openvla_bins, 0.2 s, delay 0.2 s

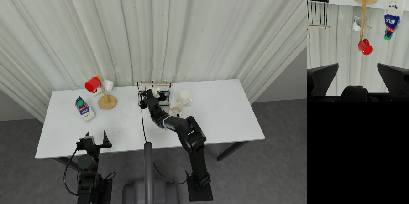R -9 -46 1091, -13 -63 77, -92 36 14, 82. L -296 163 902, -6 -80 59, -99 10 3, 84. Camera 1111, 1 -53 -85

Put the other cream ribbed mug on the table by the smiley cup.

128 128 128 128 128 128 127 128 128 128 128 128 128 255
